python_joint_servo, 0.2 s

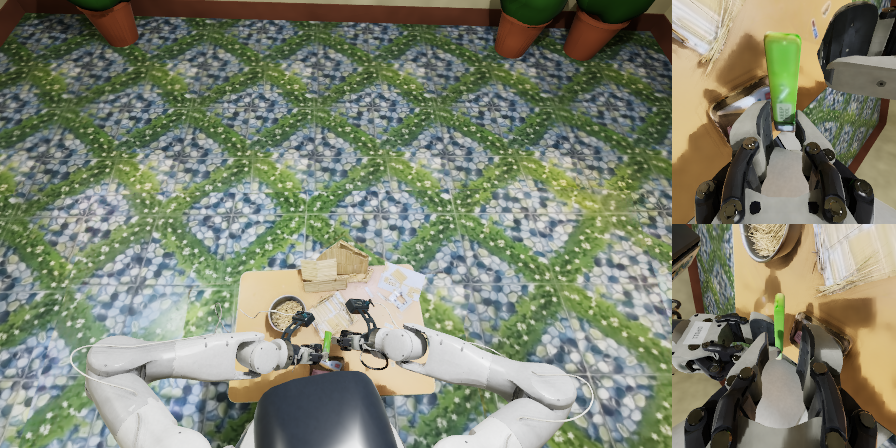R joints -18 -29 -14 -125 38 23 17, 312 -31 137, 19 71 -68, 18 -71 -68, 26. L joints 25 -42 19 -120 -31 17 -8, 276 7 107, 14 -70 -70, -27 -70 66, 20. Camera 72 -11 1275, 49 -1 -87, 1 -100 2
right.servo_j([-0.311, -0.502, -0.252, -2.175, 0.669, 0.405, 0.293])
right.gripper.move(0.026)
left.servo_j([0.431, -0.728, 0.332, -2.091, -0.536, 0.302, -0.133])
left.gripper.move(0.020)

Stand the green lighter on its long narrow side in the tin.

right.servo_j([-0.315, -0.515, -0.253, -2.168, 0.668, 0.406, 0.287])
left.servo_j([0.474, -0.732, 0.309, -2.111, -0.597, 0.340, -0.050])
left.gripper.move(0.013)
